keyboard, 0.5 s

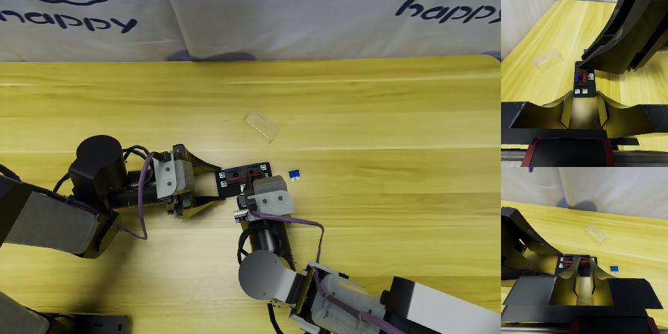R 2 587 122, -19 15 97, 98 -1 19, 18. L -66 612 115, 96 24 16, 17 0 -99, 50. Camera 629, -1 97 23, 100 1 0

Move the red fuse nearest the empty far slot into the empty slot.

R> a1 r2 x14 L> d1 x15
